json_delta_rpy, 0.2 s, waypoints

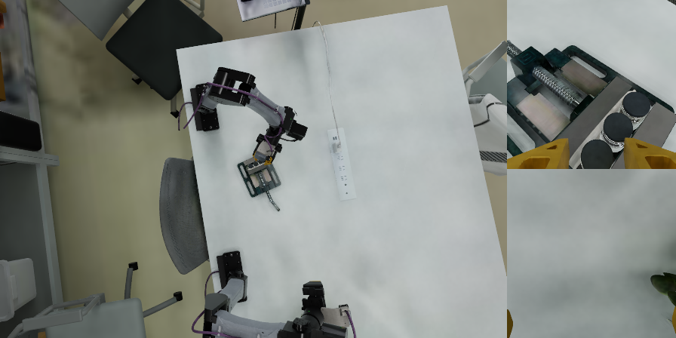R 275 -397 299, 43 1 -90, -1 -100 -2, 93. L 180 89 69, -49 -69 -53, -82 58 1, 28. Camera 127 -18 1262, 1 7 -100, 99 -17 0

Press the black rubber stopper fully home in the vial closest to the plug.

{"right": {"position": {"x": 0.0, "y": 0.3, "z": 0.2}, "rotation": {"roll": 0.1, "pitch": 0.0, "yaw": 0.0}}, "left": {"position": {"x": -1.0, "y": -0.6, "z": 22.8}, "rotation": {"roll": 0.1, "pitch": -0.2, "yaw": 0.1}}}
